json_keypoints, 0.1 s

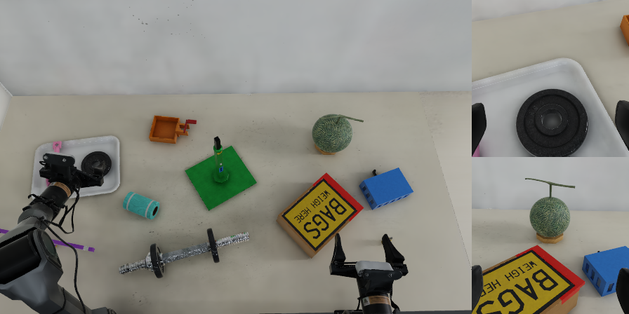R 181 -306 198, 97 -4 -25, -4 -100 1, 105. L 438 417 102, 82 -10 -56, -16 -98 -7, 104. Camera -2 -7 1046, 43 -1 -90, -2 -100 0
{"right": {"points": [64.4, -301.2, 227.2, 183.0, -243.8, 196.7, 178.2, -368.3, 198.5]}, "left": {"points": [339.6, 428.8, 169.4, 428.0, 356.2, 97.7, 447.9, 478.2, 105.8]}}

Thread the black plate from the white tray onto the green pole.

{"left": {"points": [347.5, 433.6, 154.0, 434.1, 357.0, 84.3, 456.1, 478.9, 87.9]}}
